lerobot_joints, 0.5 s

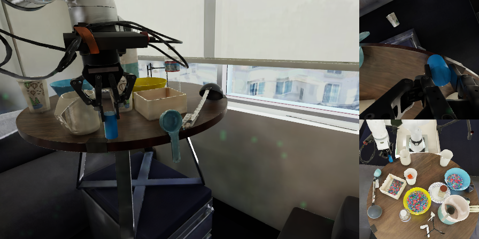R joints 16 -37 -42 -143 -26 112 -67, 340 -205 70, -1 -1 -100, -86 51 1, 29. Camera 55 -603 234, 76 54 -36, 57 -82 -3
{"j1.pos": 16.4, "j2.pos": -37.1, "j3.pos": -41.9, "j4.pos": -143.4, "j5.pos": -26.3, "j6.pos": 112.1, "j7.pos": -67.4, "grip.pos": 33}

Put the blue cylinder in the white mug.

{"j1.pos": 20.3, "j2.pos": -39.4, "j3.pos": -31.1, "j4.pos": -130.9, "j5.pos": -19.4, "j6.pos": 96.3, "j7.pos": -64.0, "grip.pos": 1}
